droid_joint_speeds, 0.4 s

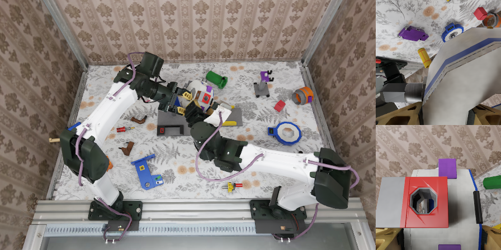R joints 66 79 54 11 61 51, 285 -27 284, 99 7 -13, -2 -79 -61, 56. L joints -25 98 97 -59 46 -94, 306 22 262, -2 -80 -60, 82 -36 45, 32. Camera -158 1 948, 49 3 -87, 0 -100 -3

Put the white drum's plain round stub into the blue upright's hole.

[0.00, 0.00, 0.00, -0.02, -0.01, 0.02, 0.83, 0.00, 0.00, 0.00, -0.01, 0.00, 0.00, 0.53]
